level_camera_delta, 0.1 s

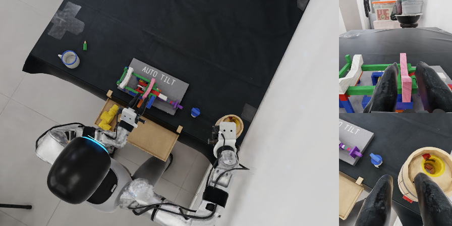R 168 1032 137, 0 72 69, 100 0 -1, 25. L -94 1106 266, 46 0 89, 89 1 -46, 21. Camera 1220, 0 98 19, 100 0 0

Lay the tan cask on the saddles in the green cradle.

R503498500501501500501 L500500500500500500499
